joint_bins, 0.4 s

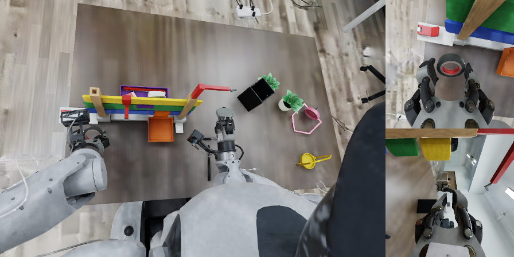R joints 102 56 -157 -118 -165 2 70, 375 -91 206, 100 0 0, 0 0 100, 12. L joints 98 -7 -59 -133 -5 49 -1, 310 331 97, 58 6 -81, 17 -99 5, 65. Camera 141 208 875, 24 -26 -94, -6 -96 26

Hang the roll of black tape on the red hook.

128 128 128 128 128 128 128 25 147 102 147 122 171 140 191 50
